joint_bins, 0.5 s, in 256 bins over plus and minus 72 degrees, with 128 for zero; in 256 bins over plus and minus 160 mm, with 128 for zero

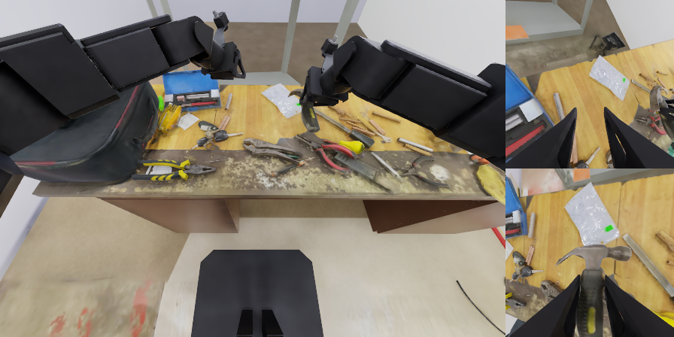R joints -65 36 70 -104 -84 -58 58, 621 -132 99, 41 26 -88, 8 -97 -25, 34. L joints 74 -29 -80 78 98 21 -44, 716 69 117, 43 -51 -75, -40 -85 35, 41. Torso joints 60. Base. Camera 220 25 418, 50 -1 -87, 0 -100 0

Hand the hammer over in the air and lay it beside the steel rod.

153 135 89 134 112 198 107 0 111 123 147 132 130 85 146 144 128 128 128 128
